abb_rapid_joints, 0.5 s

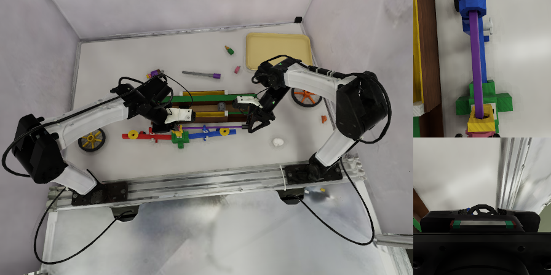R joints 29 99 66 -67 -42 -52, 177 -174 114, -44 52 -73, -84 6 55, 45. L joints -49 94 69 -47 18 46, 196 95 127, -4 -42 -91, -99 14 -2, 21. Camera -145 5 885, 36 -2 -93, -9 -100 -2
T_ROB_R: MoveAbsJ [28.9,99.0,65.9,-67.0,-42.0,-52.3], vmax, fine, tool0;
T_ROB_R: g_MoveTo 45.3;
T_ROB_L: MoveAbsJ [-49.4,94.1,69.2,-47.0,18.0,46.3], vmax, fine, tool0;
T_ROB_L: g_MoveTo 21.1;

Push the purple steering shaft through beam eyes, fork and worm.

T_ROB_R: MoveAbsJ [27.9,99.8,64.1,-67.7,-42.8,-54.3], vmax, fine, tool0;
T_ROB_R: g_MoveTo 0.6;
T_ROB_L: MoveAbsJ [-49.5,93.8,69.0,-46.8,18.3,46.0], vmax, fine, tool0;
T_ROB_L: g_MoveTo 15.8;
